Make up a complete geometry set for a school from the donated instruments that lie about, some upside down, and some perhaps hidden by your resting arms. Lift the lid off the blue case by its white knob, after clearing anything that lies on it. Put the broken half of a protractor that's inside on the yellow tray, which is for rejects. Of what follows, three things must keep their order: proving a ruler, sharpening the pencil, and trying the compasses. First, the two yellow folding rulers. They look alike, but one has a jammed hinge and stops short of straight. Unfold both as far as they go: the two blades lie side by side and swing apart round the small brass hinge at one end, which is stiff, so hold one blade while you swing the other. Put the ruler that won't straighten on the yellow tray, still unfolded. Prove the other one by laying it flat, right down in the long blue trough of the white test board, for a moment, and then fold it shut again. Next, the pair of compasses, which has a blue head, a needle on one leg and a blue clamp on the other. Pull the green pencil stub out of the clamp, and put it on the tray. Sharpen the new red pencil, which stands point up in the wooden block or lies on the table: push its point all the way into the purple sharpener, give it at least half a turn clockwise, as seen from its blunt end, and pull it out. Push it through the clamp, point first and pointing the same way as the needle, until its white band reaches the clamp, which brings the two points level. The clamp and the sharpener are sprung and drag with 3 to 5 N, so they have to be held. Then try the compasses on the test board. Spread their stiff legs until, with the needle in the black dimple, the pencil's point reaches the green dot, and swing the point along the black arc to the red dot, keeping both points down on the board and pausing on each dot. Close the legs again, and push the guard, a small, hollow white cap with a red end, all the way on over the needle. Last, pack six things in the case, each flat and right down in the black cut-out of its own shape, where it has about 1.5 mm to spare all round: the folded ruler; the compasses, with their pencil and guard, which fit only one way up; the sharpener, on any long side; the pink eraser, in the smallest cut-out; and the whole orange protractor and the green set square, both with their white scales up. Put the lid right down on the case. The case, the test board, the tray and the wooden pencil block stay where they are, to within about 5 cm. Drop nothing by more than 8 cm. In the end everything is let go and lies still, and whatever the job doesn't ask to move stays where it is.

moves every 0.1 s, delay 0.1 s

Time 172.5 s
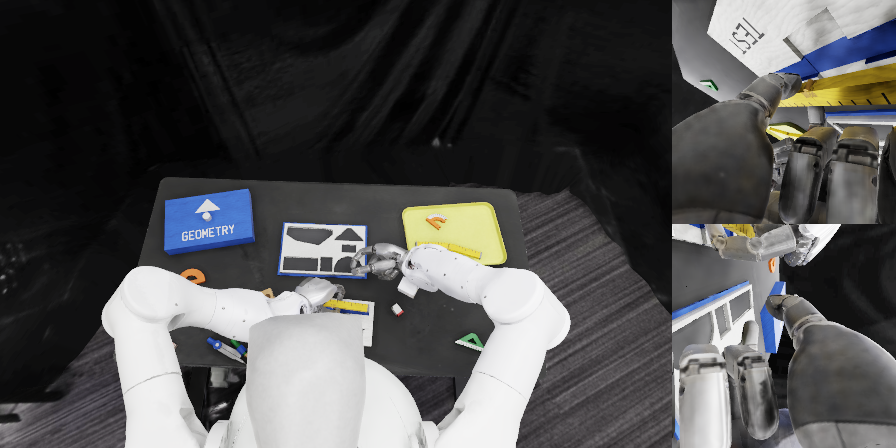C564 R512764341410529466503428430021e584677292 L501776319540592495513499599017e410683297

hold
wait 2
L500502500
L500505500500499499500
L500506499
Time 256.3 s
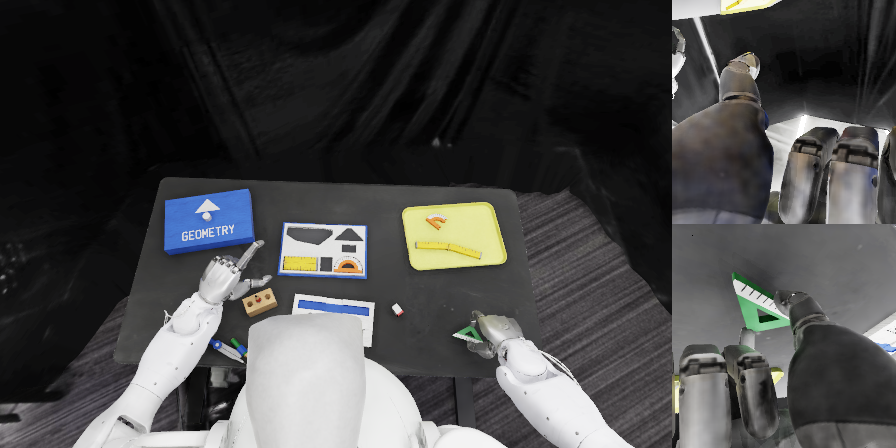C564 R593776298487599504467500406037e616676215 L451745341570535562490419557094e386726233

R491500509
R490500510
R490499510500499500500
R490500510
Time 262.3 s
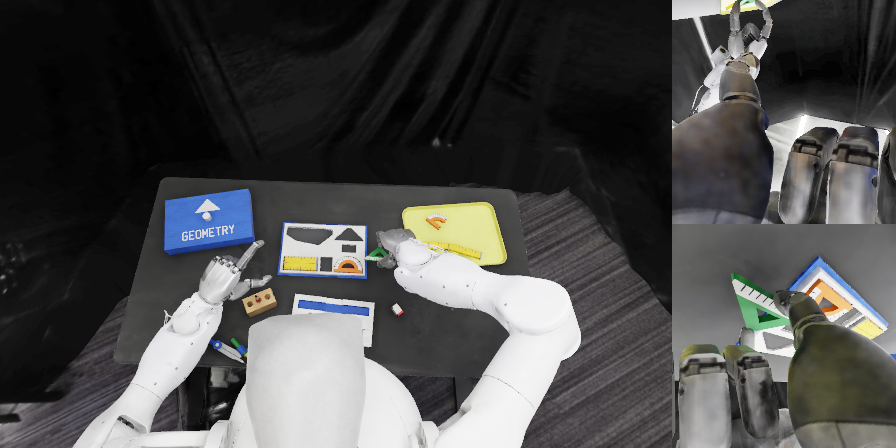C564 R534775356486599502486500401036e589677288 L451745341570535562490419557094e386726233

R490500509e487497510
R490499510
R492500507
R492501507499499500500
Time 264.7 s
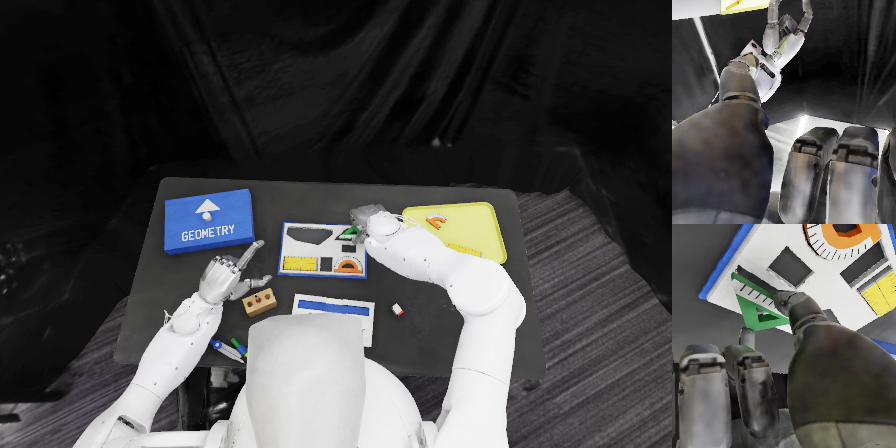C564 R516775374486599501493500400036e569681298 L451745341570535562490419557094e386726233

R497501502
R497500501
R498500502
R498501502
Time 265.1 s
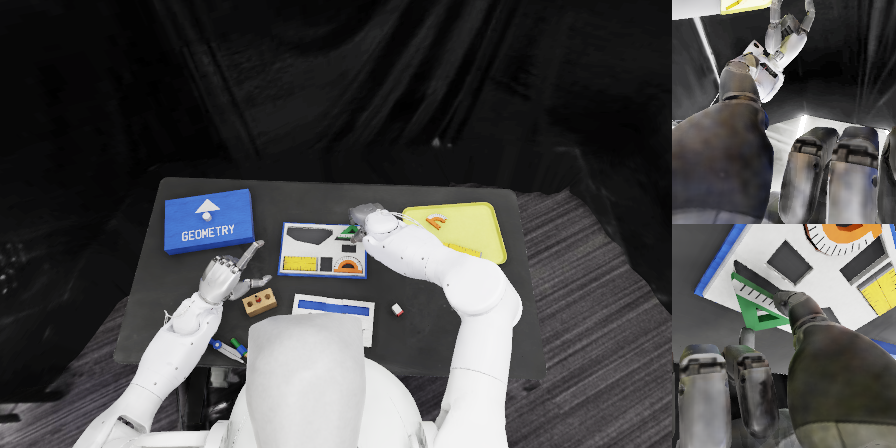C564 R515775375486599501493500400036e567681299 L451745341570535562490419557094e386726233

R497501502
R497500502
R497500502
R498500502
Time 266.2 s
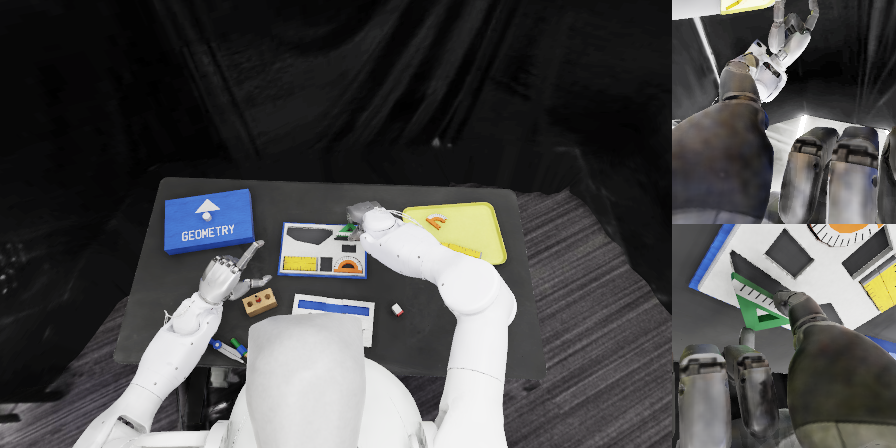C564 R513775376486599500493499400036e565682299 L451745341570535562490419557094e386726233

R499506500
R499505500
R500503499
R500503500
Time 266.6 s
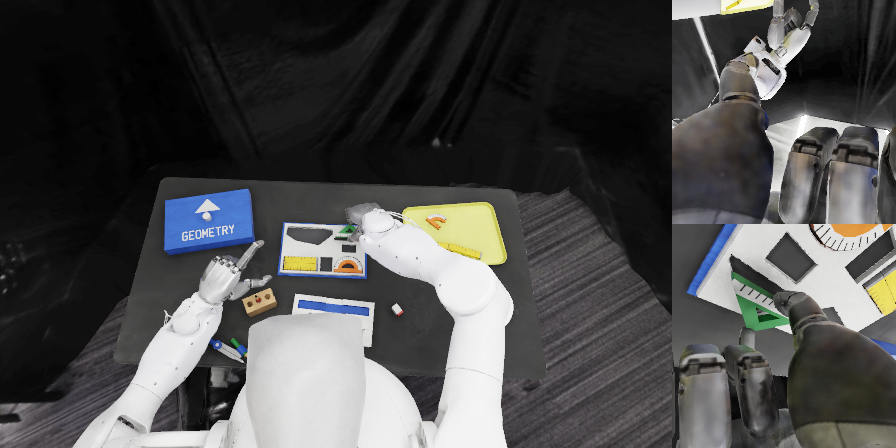C564 R513777376486599500493499400036e564684299 L451745341570535562490419557095e386726233

R500504500499499501500
R499504500
R500504500
R499504499
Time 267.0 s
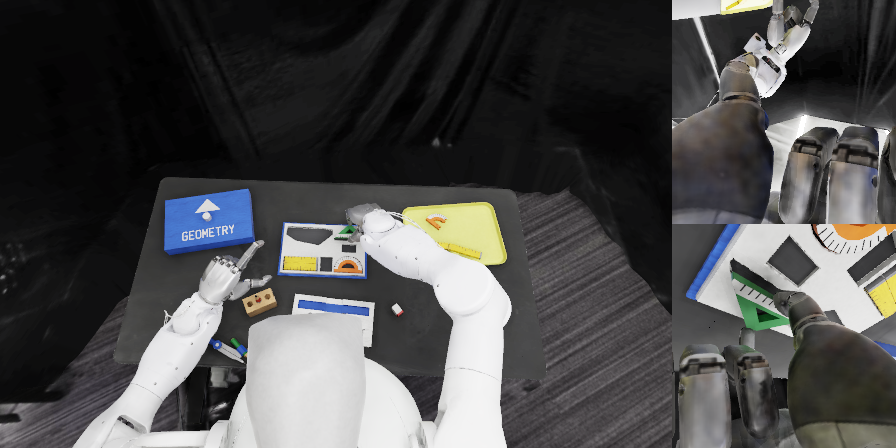C564 R513779376485599499494498400036e564685299 L451745341570535562490419557095e386726233

R499503499
R500503500
R500503500
R500503500
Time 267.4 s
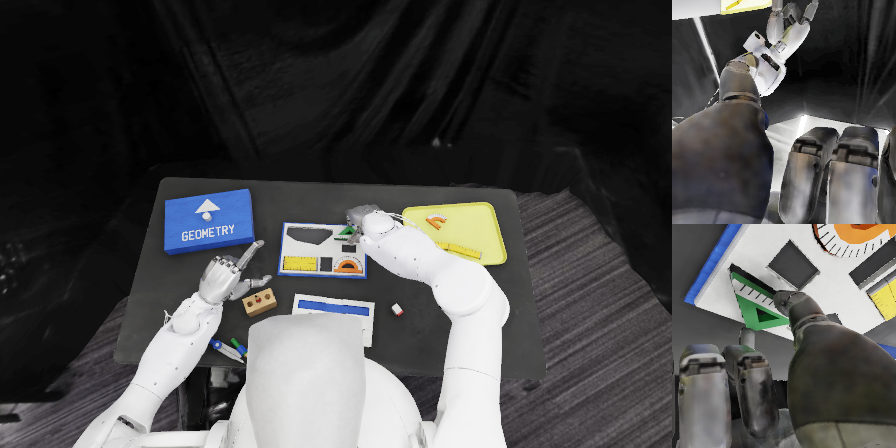C564 R513780376485599499494498400036e563686299 L451745341570535562490419557095e386726233

R500503500
R500504500
R500504500
R500503500
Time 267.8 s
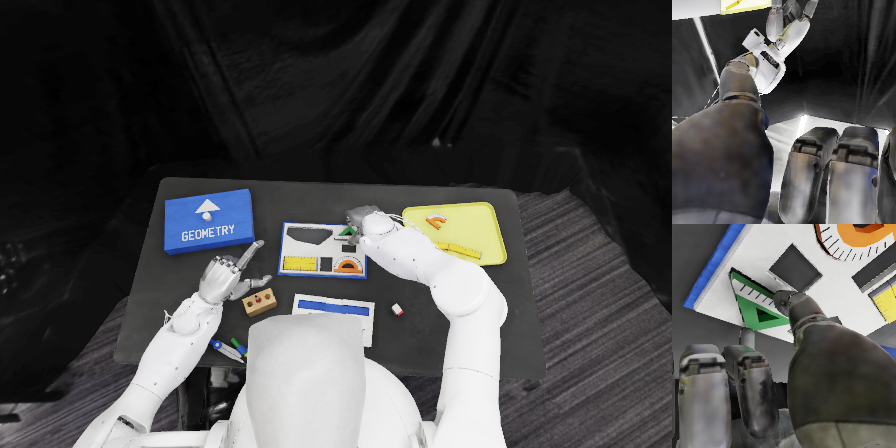C564 R513782376485599499494498400036e563687299 L451745341570535562490419557095e386726233

hold
hold
hold
hold
R500500500500500500514
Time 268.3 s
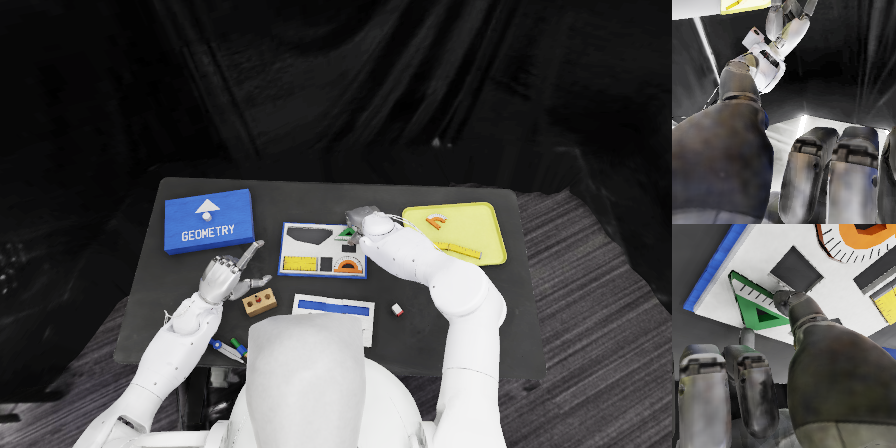C564 R513782376485599499494498400036e563688299 L451745341570535562490419557095e386726233

R500500500500500500511
hold
hold
hold
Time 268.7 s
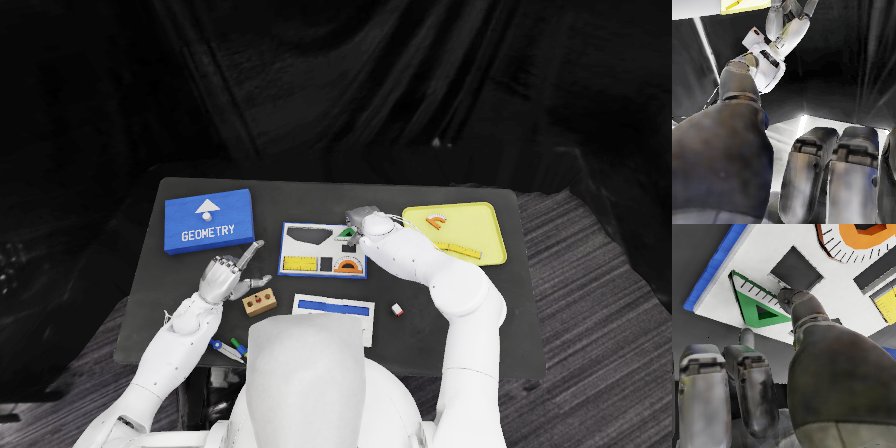C564 R513782376485599499494498400043e563687299 L451745341570535562490419557095e386726233

hold
R500497500500500500508
R500494500500500500508
R501490501
R501487500
R500485500
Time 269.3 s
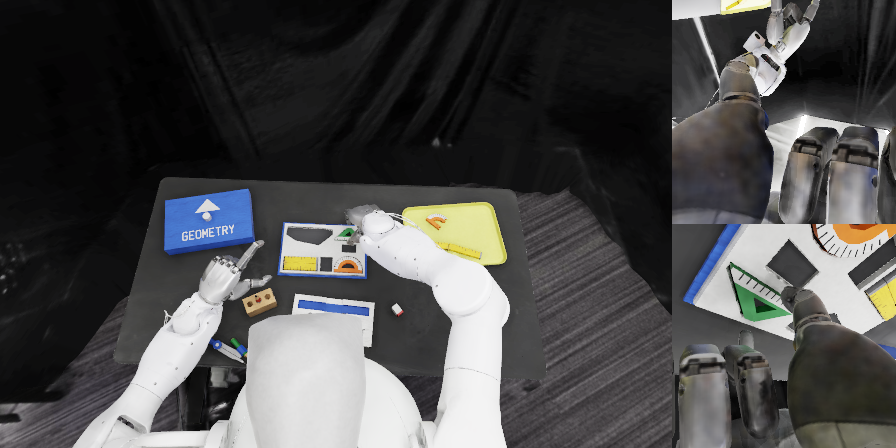C564 R513779376485599499494498400049e564685299 L451745341570535562490419557095e386726233

R500486500
R501486500
R501486501
R500489501
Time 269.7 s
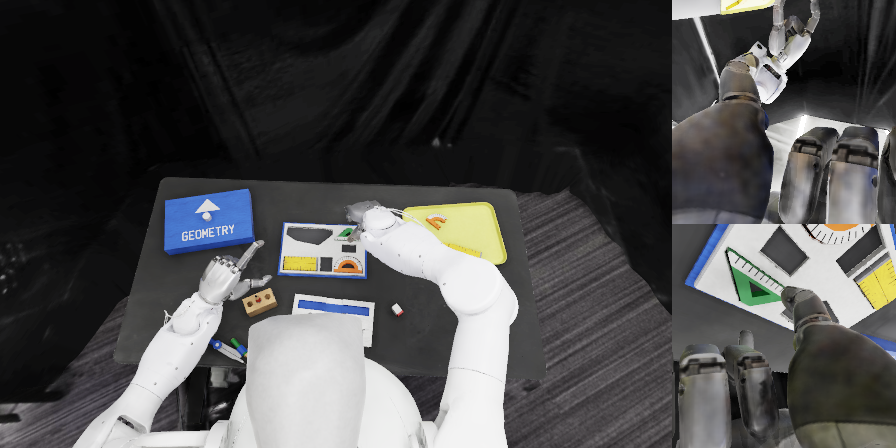C564 R513773376485599499494498400049e566681299 L451745341570535562490419557095e386726233

R500495500
hold
hold
hold
L495502498499500502460
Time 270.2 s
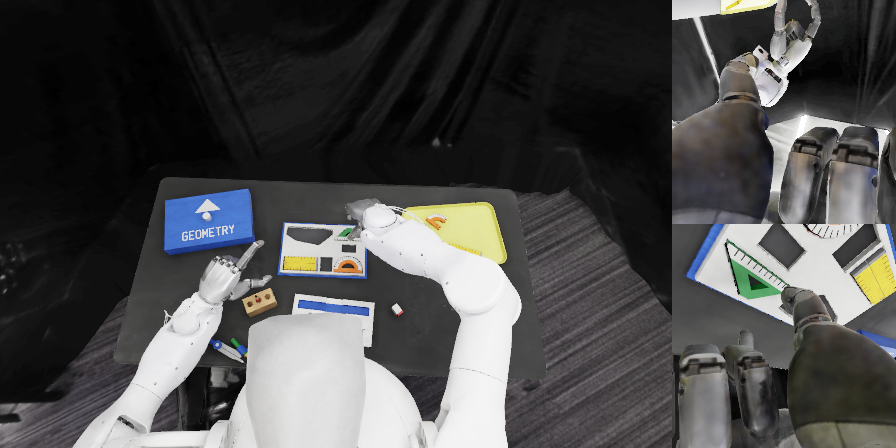C564 R512771376485599499494498400049e567680299 L451745341570535562490419557095e386726233

L491504495497501504460
L489505493497501504474
L488505493497501504489
L489504493497501505500
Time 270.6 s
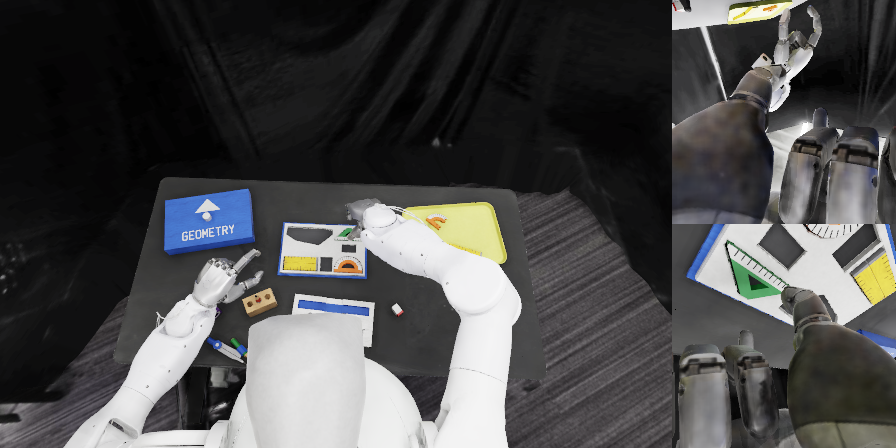C564 R513771376485599499494498400049e567680299 L447746338569541560494421560044e383722232

L489504493497501505500
L492504495498500504500
L492504495498501504500
L490504494497501504500
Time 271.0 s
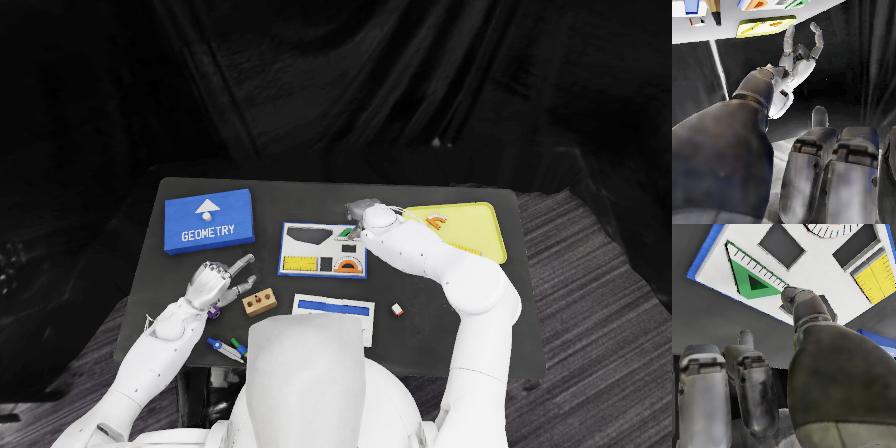C564 R513771376485599499494498400049e567680299 L443748335566548558500423564042e379717230

L489504494497501504500
L489505494497501505500e489481501
L489505493497501505500e489480502
L488504494497500505500
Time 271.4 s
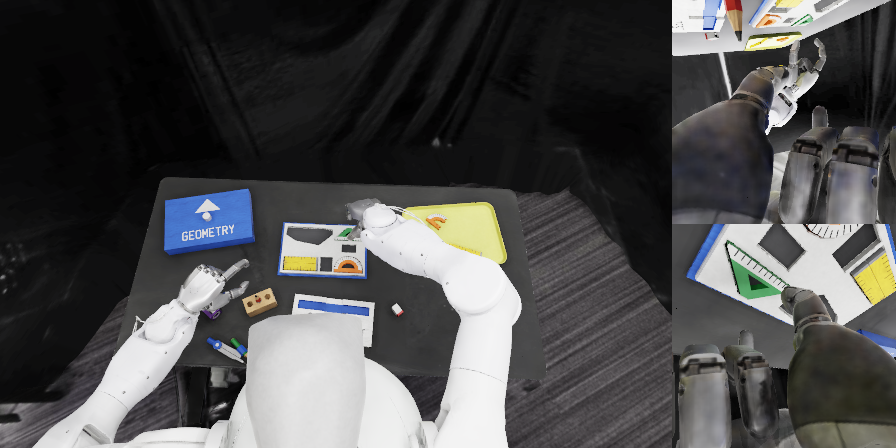C564 R513771376485599499494498400049e567680299 L439750332564555554506426567042e375711230

L492503495497500503500
L492504495497501503500
L490505494497501505500
L489505493497501505500
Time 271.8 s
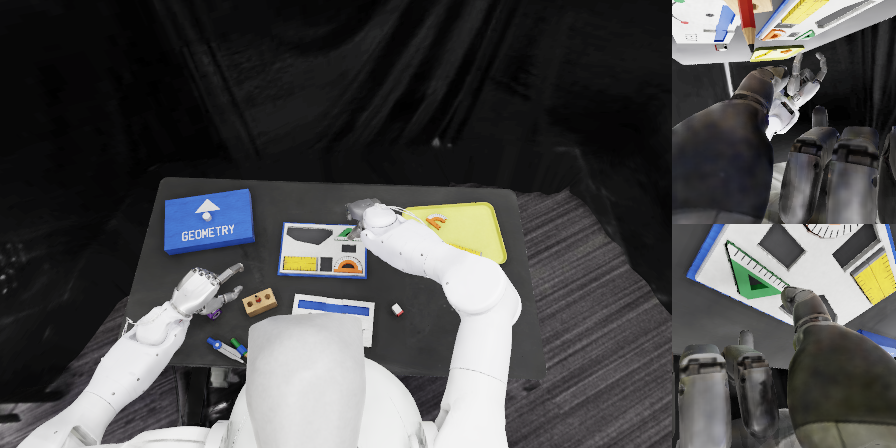C564 R513771376485599499494498400049e567680299 L435752330561561551511430570042e372705229

L489505493497501504500
L489504493497501505500
L489504493497501505500
L492503496498501503500
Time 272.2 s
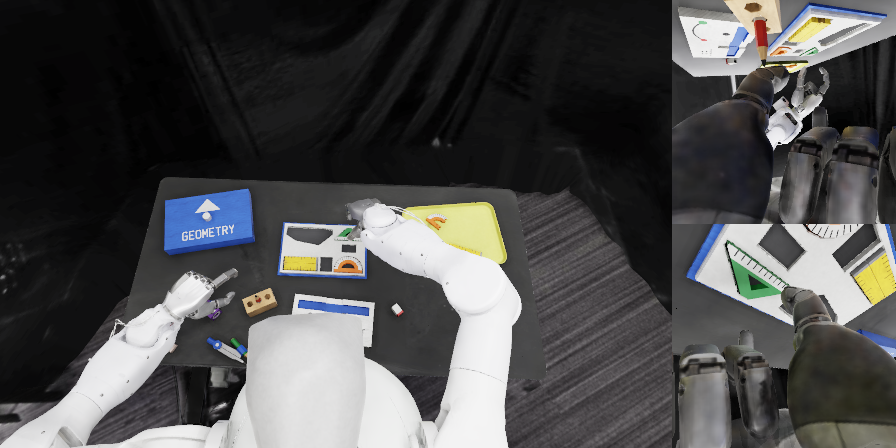C564 R513771376485599499494498400049e567680299 L430754327557567547517435574042e369698230

L492503496498501503500
L490505494497500504500
L489505493497501505500
L489504493497501505500
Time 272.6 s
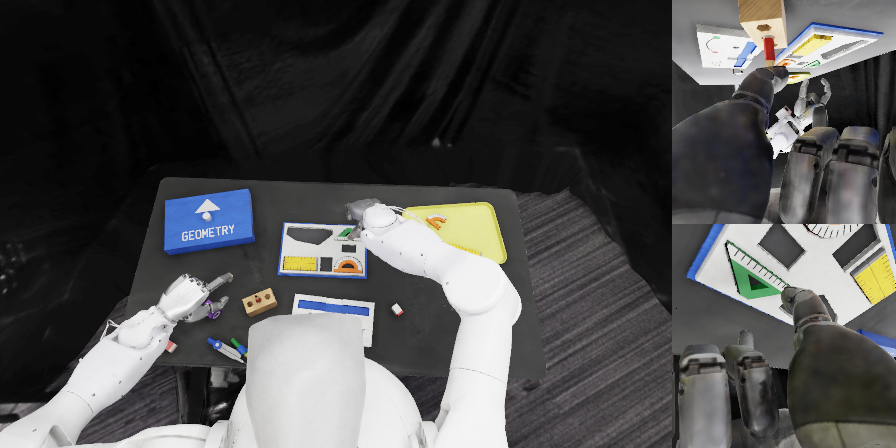C564 R513771376485599499494498400049e567680299 L426756324554572543521439576042e367692231

L489504493497501505500
L489505494497501505500
L492503496498500503500
L492503495498500503500
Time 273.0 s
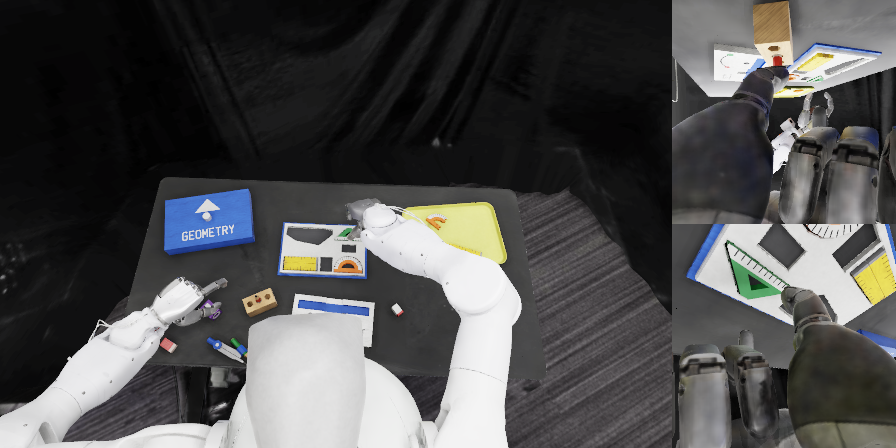C564 R513771376485599499494498400049e567680299 L421758321549578539526444578042e366684233

L490504493497501504500
L489504494497501505500
L489505494497501505500
L489505493497501505500
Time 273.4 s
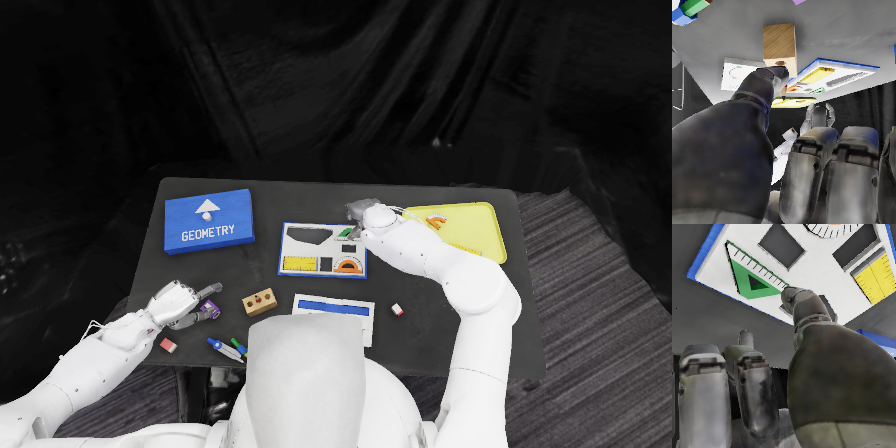C564 R513771376485599499494498400049e567680299 L417759319544582535531449581042e366678235

L489505493497501505500
L492503496498500503500
L492503496498500503500
L490504494497501504500
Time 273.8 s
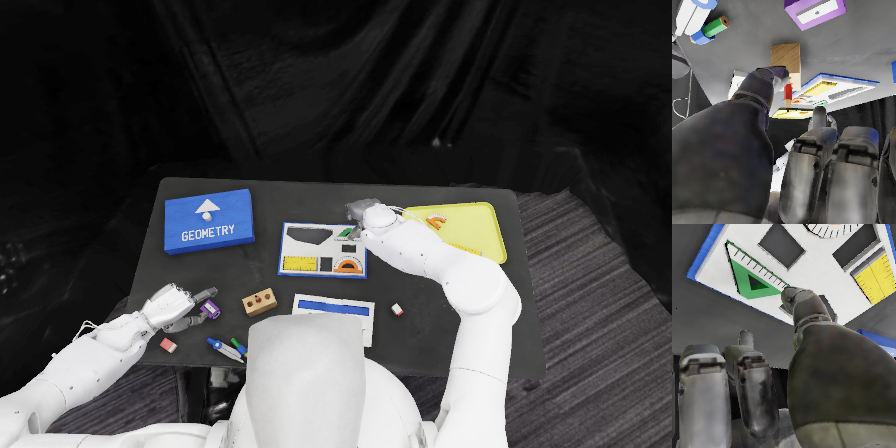C564 R513771376485599499494498400049e567680299 L413761316540586531534455582042e366672237

L489504494497501505500e500493499
L489505493497501505500e500494498
L489504494498501504500
L488504493497501505500
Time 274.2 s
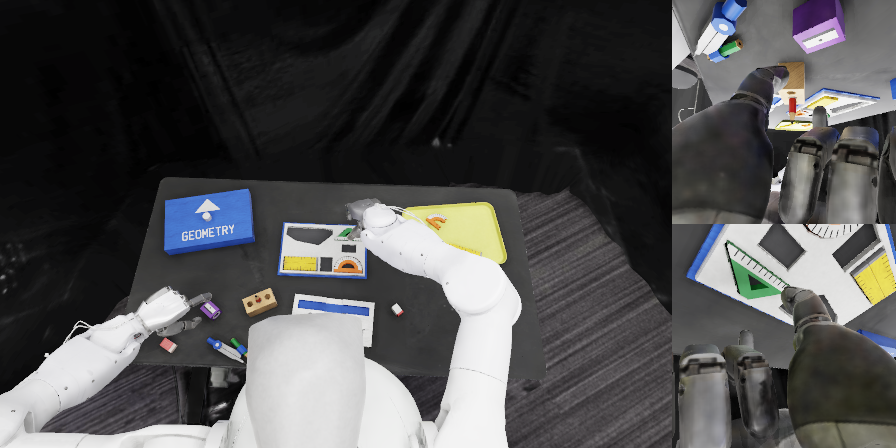C564 R513771376485599499494498400049e567680299 L409763313534590527538461584042e366669238

L492503495498501504500
L492503496498501503500
L490505494497501504500
L489505493497501505500
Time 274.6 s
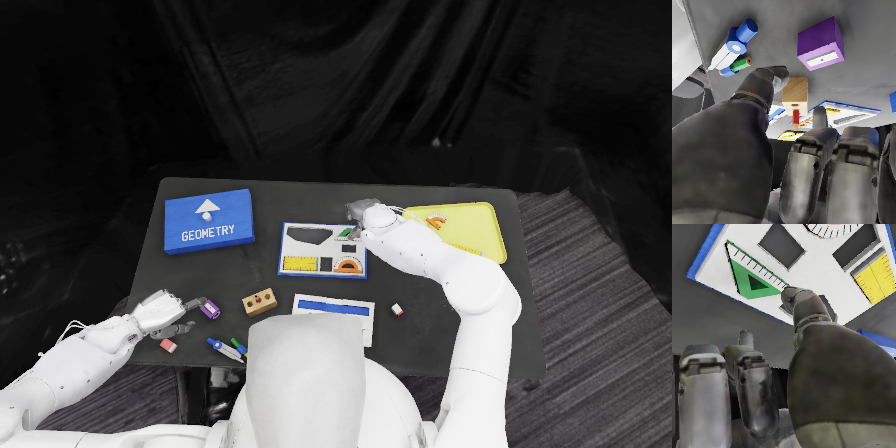C564 R513771376485599499494498400049e567680299 L405765310529593522542466584042e367666239

L489505493497500505500
L489505494497500505500
L489504494497501505500e500498497
L491503495498501503500e499500496
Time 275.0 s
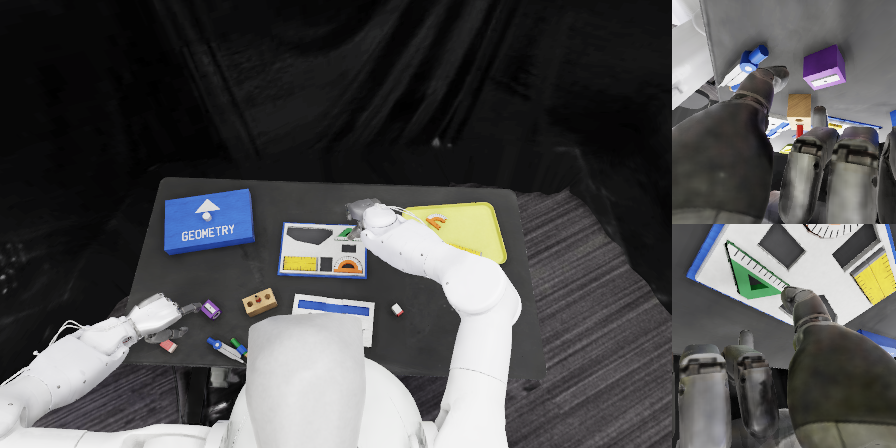C564 R513771376485599499494498400049e567680299 L400767307522596518545474586042e367663240

L492503496498501503500
L490504494497501504500
L489505493497501505500
L489505493497501505500
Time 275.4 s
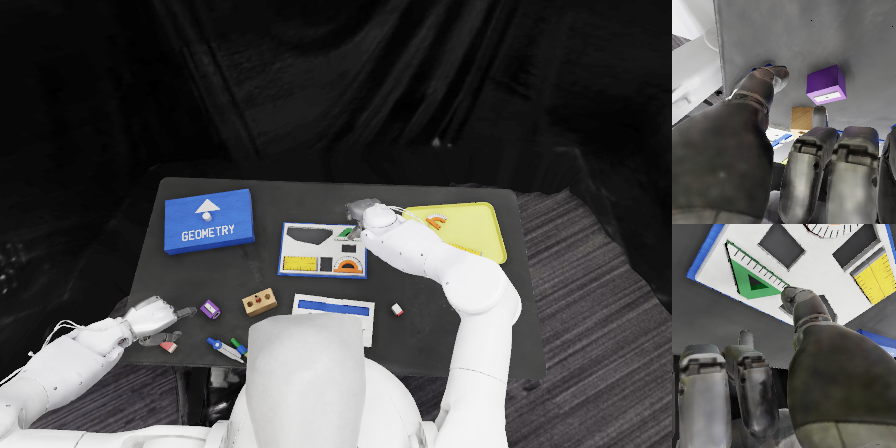C564 R513771376485599499494498400049e567680299 L396769305517598513547480586042e367662239

L490504494497500504500
L491504494497501504500
L491504495497501504500
L495502497
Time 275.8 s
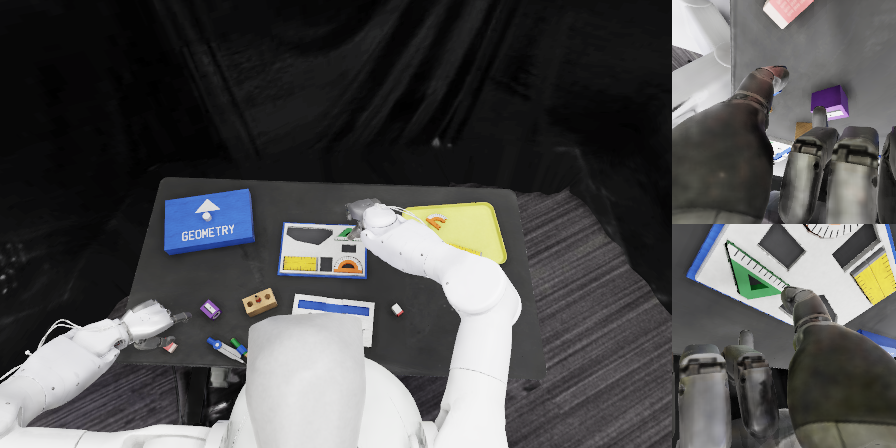C564 R513771376485599499494498400049e567680299 L392771302511599509549487586042e368660240

L496502497499500502500
L494503496499500502500
L494502496499501502500
L494502497498501503500
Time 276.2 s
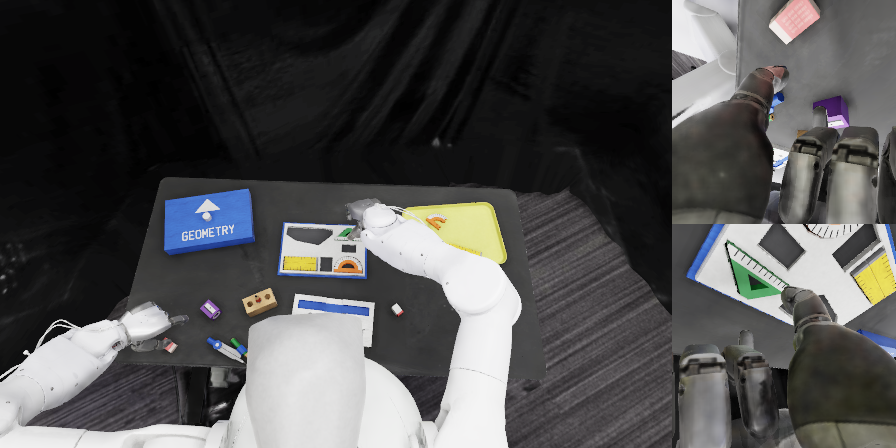C564 R513771376485599499494498400049e567680299 L390772300508599507550490586042e368660240

L495502497498500503500
L496502497e499502496
L496502498499501501500e499503495
L496501498499501502500
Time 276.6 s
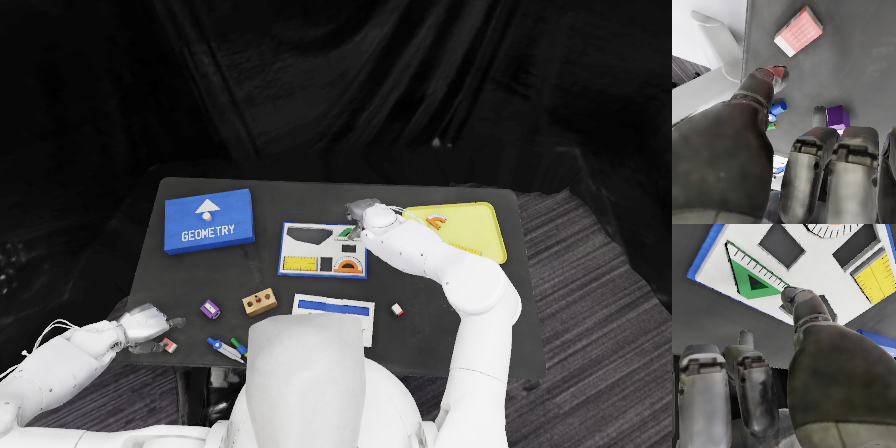C564 R513771376485599499494498400049e567680299 L387772299505600504550494586042e368660240

L496501498
L497501498
L497502498499500501500
L497501499
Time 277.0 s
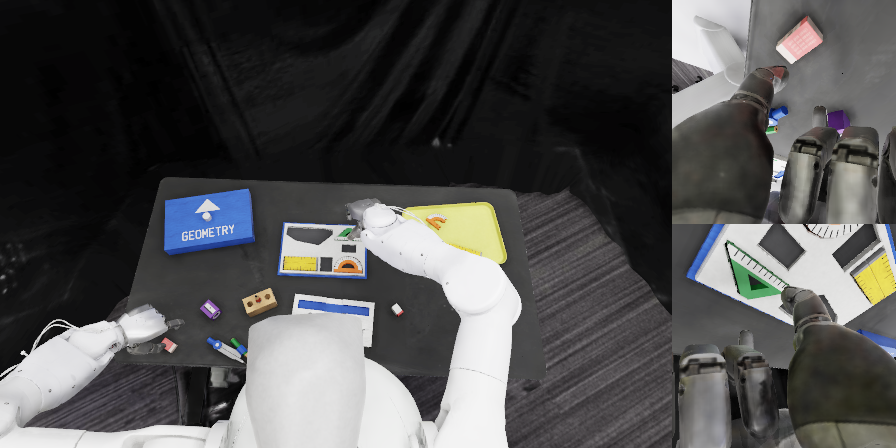C564 R513771376485599499494498400049e567680299 L386773298503600503551496586042e368659240

L498501498499500501500
L498501498499500502500
L497501498
L497501499499501501500
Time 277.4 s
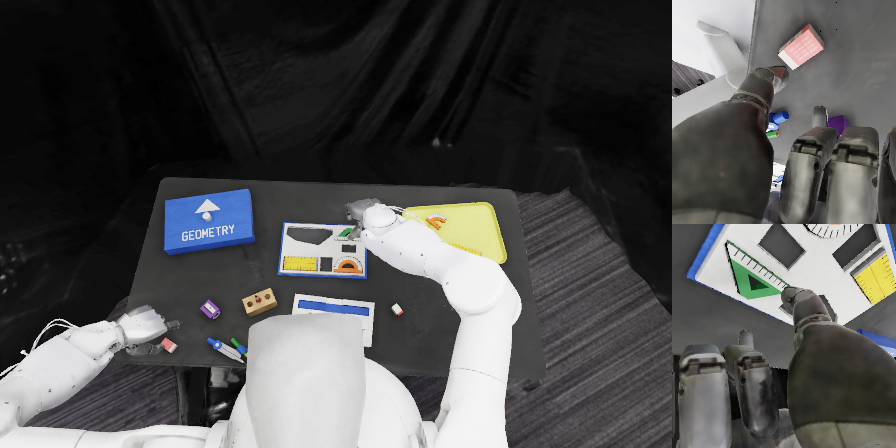C564 R513771376485599499494498400049e567680299 L385773297501600502551498586042e368659240

L497501499
L498502498499500501500
L498502498
L498501499
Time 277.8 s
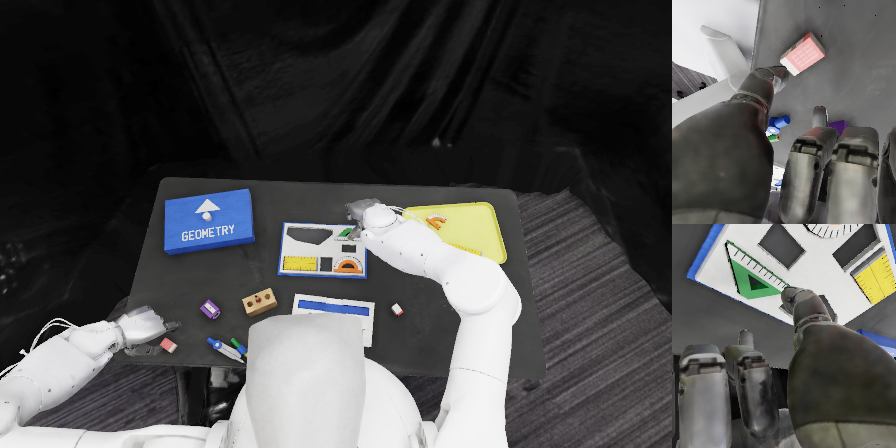C564 R513771376485599499494498400049e567680299 L384774297500600500552500586042e368659240

hold
hold
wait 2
L498504498
L498508497
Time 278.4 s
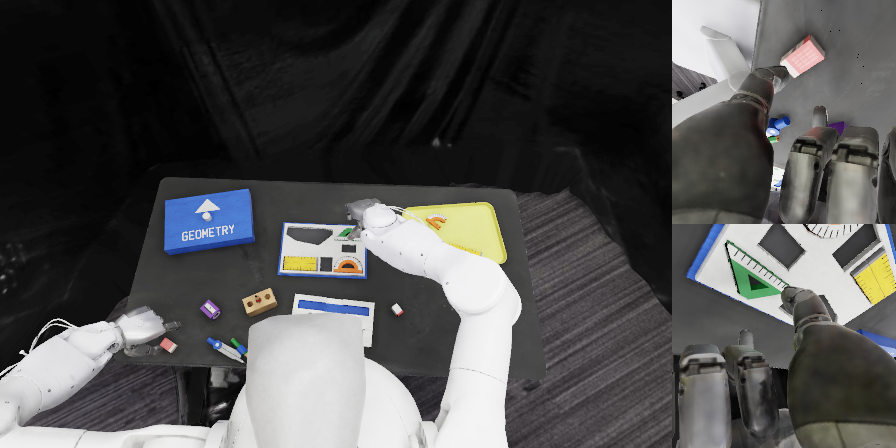C564 R513771376485599499494498400049e567680299 L383774296500600500552500586042e368660240

L498509497
L498508498
L499507498
L499506499
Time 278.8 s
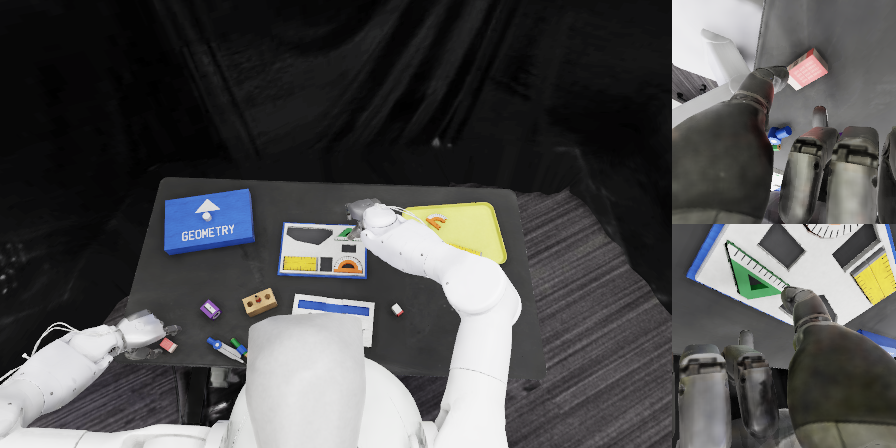C564 R513771376485599499494498400049e567680299 L383778295500600500552500586042e367663240

L498505499
L499503499
L500503500500500501492
L500504500500500501492
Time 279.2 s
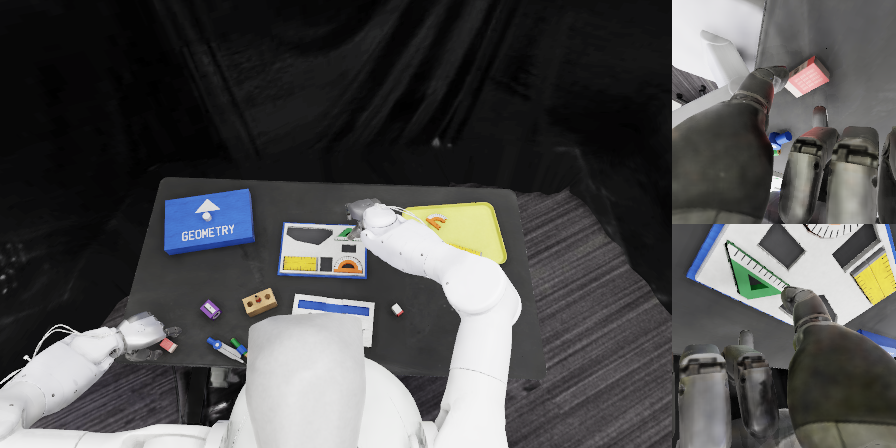C564 R513771376485599499494498400049e567680299 L382780294500600500552500586040e367665239

L500505500
L499504501
L500503500
L500504500
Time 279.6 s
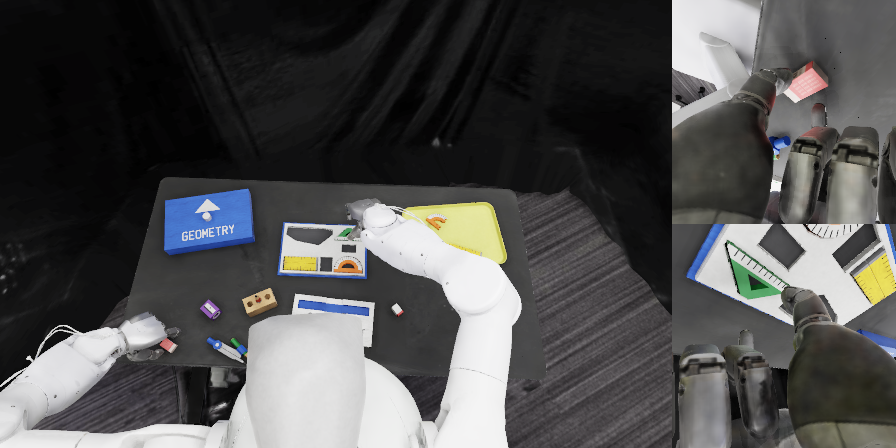C564 R513771376485599499494498400049e567680299 L382782295499600500552500586035e366667238

L499504500
L500503499
L500503500
L500503500
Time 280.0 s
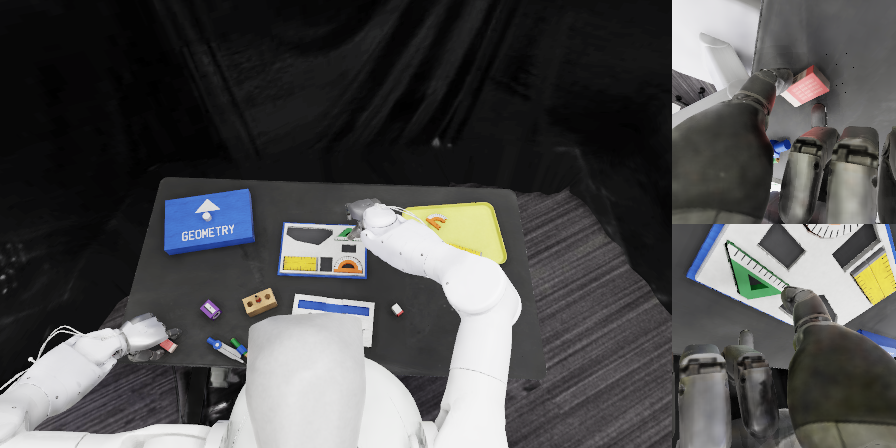C564 R513771376485599499494498400049e567680299 L382783294499600500552500586035e366668238

hold
L500502500500500500492
L500503500500500500492
L501503500
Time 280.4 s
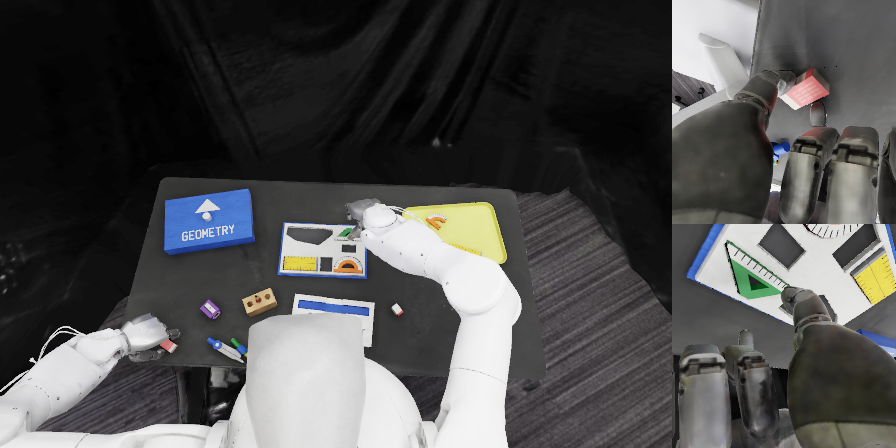C564 R513771376485599499494498400049e567680299 L382784294499600500552500586028e366670238

L501503500
L501502500
L500501500500500500488
L500500500500500500488
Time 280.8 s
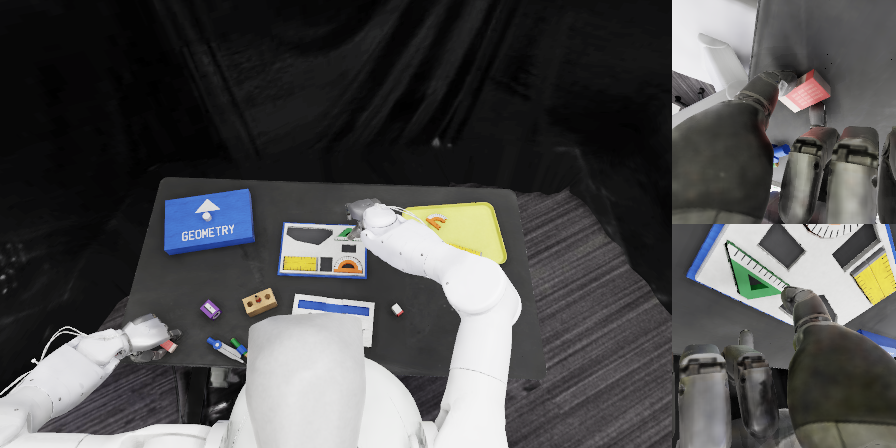C564 R513771376485599499494498400049e567680299 L382785294499600500552500586024e366671237

L500500500500500500495e501497504
L500500500500500500495
L500500499500500500495
L500500500500500500505
